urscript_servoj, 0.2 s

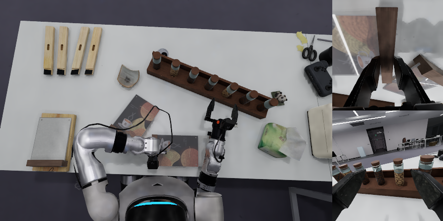R joints 9 -2 -16 -27 16 13 -2, 322 -257 153, 96 -25 9, -23 -96 -17, 85. L joints -81 34 -94 -28 9 7 -69, 160 9 43, -5 -3 -100, 4 100 -3, 23. Camera 155 2 849, 20 -5 -98, -2 -100 5
servoj([0.1645, -0.0262, -0.2811, -0.4701, 0.2781, 0.2333, -0.0425]) # right
rq_move(0) # right
servoj([-1.4071, 0.5904, -1.6479, -0.4954, 0.1530, 0.1280, -1.2065]) # left
rq_move(186) # left

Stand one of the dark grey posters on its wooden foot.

servoj([-1.4079, 0.5871, -1.6480, -0.4940, 0.1533, 0.1279, -1.2088]) # left
rq_move(255) # left
